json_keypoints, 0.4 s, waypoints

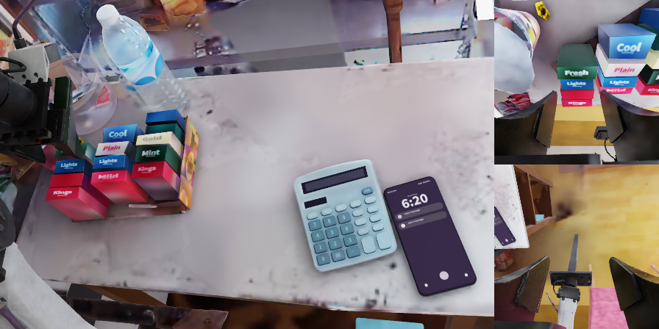R 280 -356 313, 46 1 -89, -1 -100 -2, 87. L 329 518 121, 21 1 -98, 9 -100 1, 62. Camera 5 2 699, 44 31 -84, 14 -95 -27
{"right": {"points": [224.3, -357.0, 419.5, 280.1, -302.1, 314.0, 278.9, -409.1, 311.9]}, "left": {"points": [304.1, 516.7, 238.5, 332.5, 477.1, 121.4, 325.0, 559.1, 120.8]}}

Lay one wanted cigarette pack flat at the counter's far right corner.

{"left": {"points": [305.1, 519.2, 232.8, 332.1, 479.1, 115.5, 324.8, 561.1, 114.6]}}
